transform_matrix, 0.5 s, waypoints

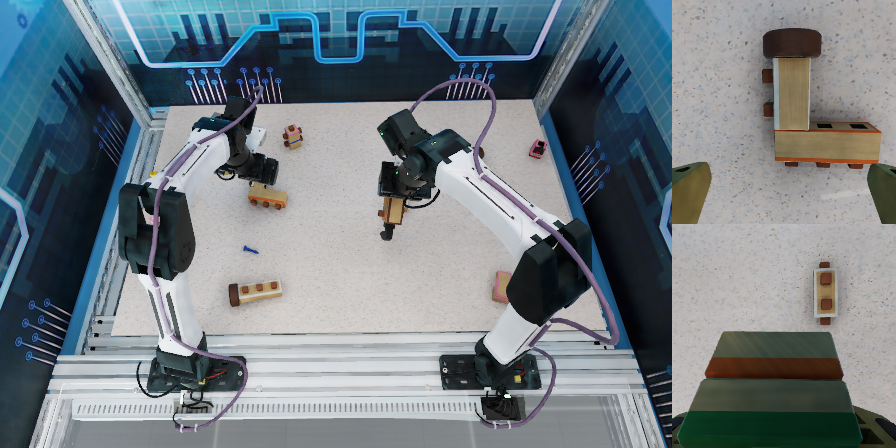R 342 -118 185, 37 12 -92, -5 -99 -15, 31. L 447 217 108, 33 -1 -94, -21 -98 -7, 86. Camera -165 -2 933, 49 1 -87, -1 -100 -2
right matrix: 0.928 -0.053 0.370 0.342 -0.104 -0.987 0.120 -0.118 0.359 -0.149 -0.921 0.185; gripper: 0.031
left matrix: 0.921 -0.210 0.329 0.447 -0.221 -0.975 -0.005 0.217 0.321 -0.068 -0.944 0.108; gripper: 0.086

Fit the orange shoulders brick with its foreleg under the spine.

right matrix: 0.776 0.073 0.627 0.353 0.141 -0.988 -0.059 -0.114 0.615 0.134 -0.777 0.201; gripper: 0.017
left matrix: 0.916 -0.203 0.347 0.478 -0.188 -0.979 -0.076 0.220 0.355 0.004 -0.935 0.061; gripper: 0.087
